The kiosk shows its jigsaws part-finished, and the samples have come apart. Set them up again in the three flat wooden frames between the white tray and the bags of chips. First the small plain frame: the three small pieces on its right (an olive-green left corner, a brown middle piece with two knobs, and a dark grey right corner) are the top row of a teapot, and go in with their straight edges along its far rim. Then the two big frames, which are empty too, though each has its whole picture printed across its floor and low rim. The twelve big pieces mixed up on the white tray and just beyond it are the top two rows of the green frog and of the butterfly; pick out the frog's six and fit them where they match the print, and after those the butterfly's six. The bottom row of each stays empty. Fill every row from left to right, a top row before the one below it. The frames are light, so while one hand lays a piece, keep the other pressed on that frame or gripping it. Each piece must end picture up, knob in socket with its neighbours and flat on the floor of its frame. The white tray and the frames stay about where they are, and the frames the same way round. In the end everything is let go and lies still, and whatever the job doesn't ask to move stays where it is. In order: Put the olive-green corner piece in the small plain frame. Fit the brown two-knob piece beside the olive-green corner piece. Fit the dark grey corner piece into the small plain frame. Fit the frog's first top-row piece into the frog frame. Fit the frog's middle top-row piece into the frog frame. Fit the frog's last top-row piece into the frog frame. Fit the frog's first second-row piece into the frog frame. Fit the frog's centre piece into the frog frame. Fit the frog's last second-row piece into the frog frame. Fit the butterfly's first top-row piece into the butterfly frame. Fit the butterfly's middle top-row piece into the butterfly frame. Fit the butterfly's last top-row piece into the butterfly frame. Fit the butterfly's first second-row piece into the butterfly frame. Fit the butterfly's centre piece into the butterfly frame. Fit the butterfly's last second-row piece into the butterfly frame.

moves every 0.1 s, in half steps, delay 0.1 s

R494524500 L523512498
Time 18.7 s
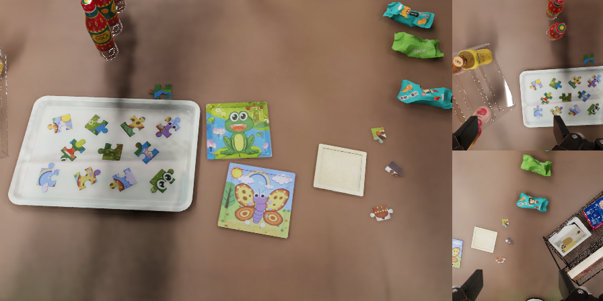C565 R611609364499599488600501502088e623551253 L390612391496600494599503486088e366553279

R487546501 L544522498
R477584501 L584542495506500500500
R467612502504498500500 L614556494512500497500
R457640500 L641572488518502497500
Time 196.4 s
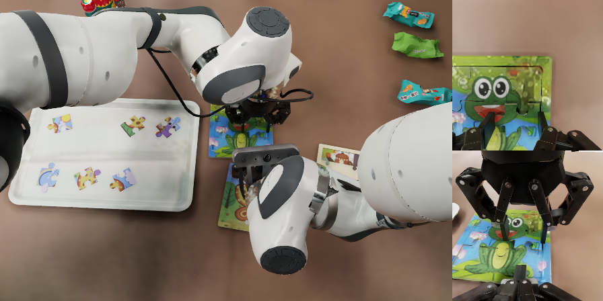C565 R513714347496562578600500505000e573575270 L513716362500600500600500497054e418601306

R503536490493500498500
R501536491493500498500
R501536491493500498500
R501536491493500498500
R501536491493500498500
R503536490493500498500
R501536491493500498500
R501536491493500498500
R501536491493500498500
R503536490493500498500
R501536491493500498500 L501500502
R501536491493500498500
R501536491493500498500
R501536491493500498500
R503536490493500498500
R501536491493500498500
R503536490493500498500
R501536491493500498500
R501536491493500498500
R501536491493500498500
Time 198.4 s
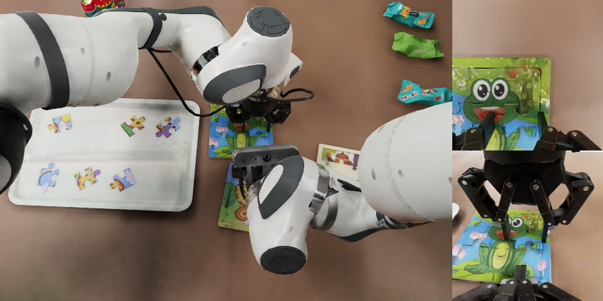C565 R513714347496562578600500505000e573575270 L513716362500600500600500497054e418602306

R501536491493500498500 L500500500500500500514
R501536491493500498500 L500500500500500500507
R501536491493500498500 L500500500500500500507
R501536491493500498500
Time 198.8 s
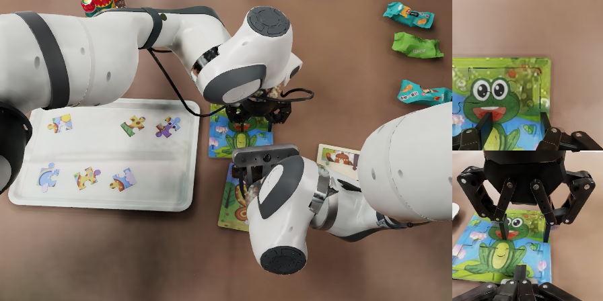C565 R513714347496562578600500505000e573575270 L513716362500600500600500497060e418602306

R501536491493500498500
R503536490493500498500
R503536490493500498500
R501536491493500498500
R501536491493500498500
R501536491493500498500
R502526493493500498500 L483482500
R500514496493500498500 L464464501
R501504497493500498500 L420452504500512500500
R499492498493498498500 L377444503500524500500
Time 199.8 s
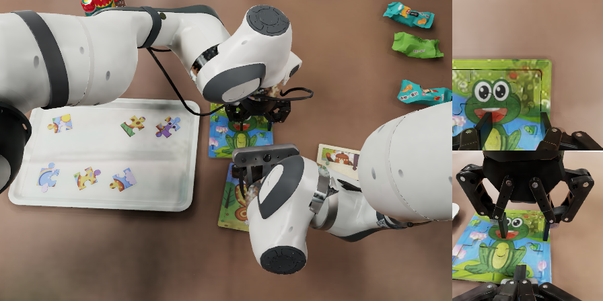C565 R513714347496562578600500505000e574575270 L512715363500600500600500496060e417600306

R502472488493498498500 L330444500500538500500
R503454480495498498500 L300448495499548498500
R504438445495498498500 L282456487499554498500
R507428414495498498500 L275462479501558497500
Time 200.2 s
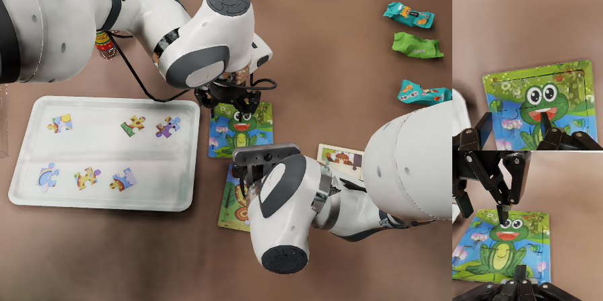C565 R513712346496563578600500505000e575573269 L493709368499600499598500478060e406588307

R514432376 L273470475501560497500
R521438352 L276474472503560497500
R527452339 L278478471504560499500
R530464336 L283482471504560499500
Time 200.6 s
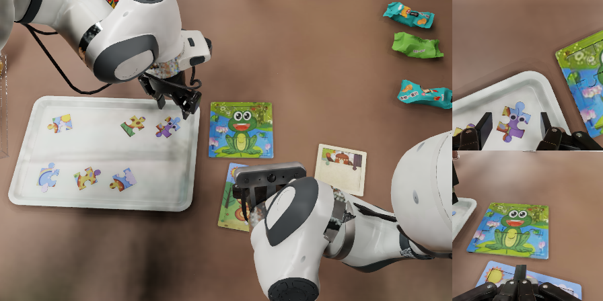C565 R513705326494565576600501507000e581566261 L458707371500600498585499448060e388573305

R529480355 L285486473506560498500
R526490376500502500500 L290490475505560496500
R520502413 L295496475503560497500
R515512440 L301500475503560497500
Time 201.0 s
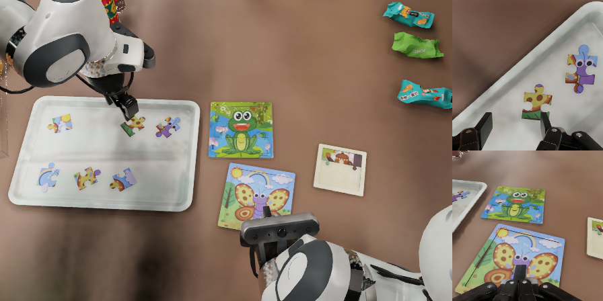C565 R516704307494564576600499509000e583562254 L431707372499600498568499427060e376565301

R510516470 L326506474503558497500
R506520487 L352512474503558497500
R500522496 L397516472503550497500
R497524497 L431520471503544497500
